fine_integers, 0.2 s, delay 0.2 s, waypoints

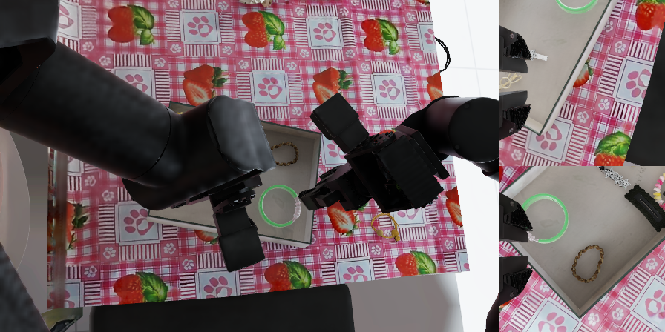R 282 -106 77, 8 10 -99, 58 -82 -3, 17. L 281 103 89, 0 0 -100, -25 97 0, 22. Camera 154 212 858, 21 -25 -95, -8 -97 23
28188,-10623,7742,-29283,-9266,-1674,1655,28067,10283,8895,-4021,31123,40,2159

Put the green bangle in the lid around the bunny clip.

24842,-16105,7704,-30032,-7431,-1097,1564,27848,5513,8336,-4058,31156,33,2128
